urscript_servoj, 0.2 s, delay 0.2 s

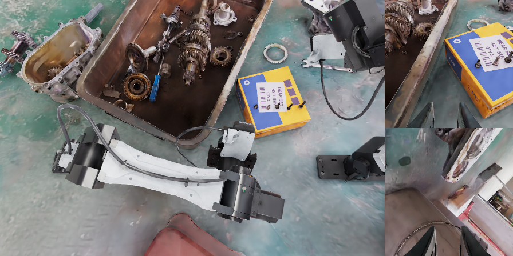R joints 37 68 59 -53 50 -69, 284 -348 218, 70 -44 -57, 70 24 67, 22. L joints -103 131 114 -81 -64 -97, 55 -48 153, 89 -14 -43, -17 -99 -3, 22. Camera -114 6 705, 31 8 -95, 3 -100 -8
servoj([0.6508, 1.1928, 1.0287, -0.9280, 0.8774, -1.2045]) # right
rq_move(198) # right
servoj([-1.7890, 2.2921, 1.9862, -1.4086, -1.1212, -1.6908]) # left
rq_move(199) # left

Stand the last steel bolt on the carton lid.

rq_move(199) # right
servoj([-1.7958, 2.2501, 1.9540, -1.3847, -1.1195, -1.6763]) # left
